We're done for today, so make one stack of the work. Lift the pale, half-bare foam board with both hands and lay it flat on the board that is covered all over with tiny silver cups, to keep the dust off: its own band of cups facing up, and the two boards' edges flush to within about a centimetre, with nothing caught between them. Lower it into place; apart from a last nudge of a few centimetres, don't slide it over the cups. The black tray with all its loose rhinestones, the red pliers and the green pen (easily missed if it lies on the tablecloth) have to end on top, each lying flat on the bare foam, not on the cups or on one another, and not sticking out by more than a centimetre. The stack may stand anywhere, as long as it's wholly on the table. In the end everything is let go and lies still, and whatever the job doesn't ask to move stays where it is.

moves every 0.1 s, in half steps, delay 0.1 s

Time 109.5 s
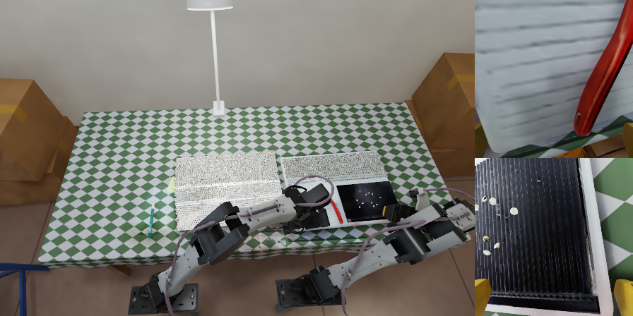C558 R640741342465578552591542498090 L563742329536593503593464509094

R491546486485502521500 L563472489501510484500
R491546486487502519500 L562472491501508484500
R487548485487502519500 L559472489501508484500
R483548487487502519500 L555472489501508484500
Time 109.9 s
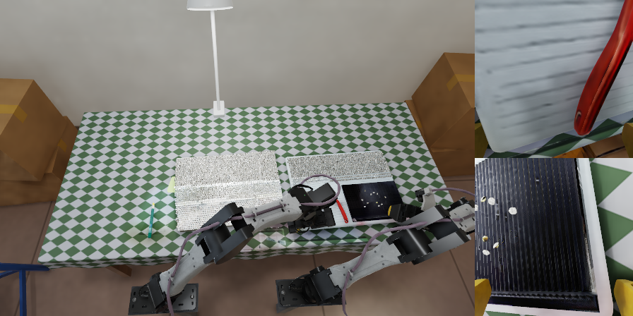C558 R645741342466578552591542497090 L567742329536593503593464508094

R481548487487502521500 L553474488501508484500
R481548487487502521500 L553474488501508486500
R481548487487502521500 L553474488499508486500
R477548487487500521500 L547474488501508484500
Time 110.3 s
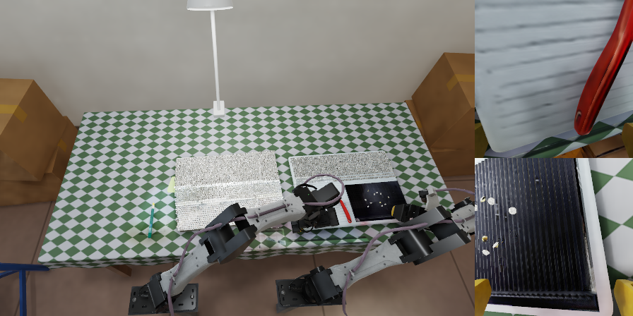C558 R648741342466578552591542496090 L570742330536593502593464507094

R471550487485500521500 L543474488501508484500
R467550486485500519500 L539474486501508484500
R467550486487500519500 L539474486501508484500
R467550486487500519500 L537474486501508484500
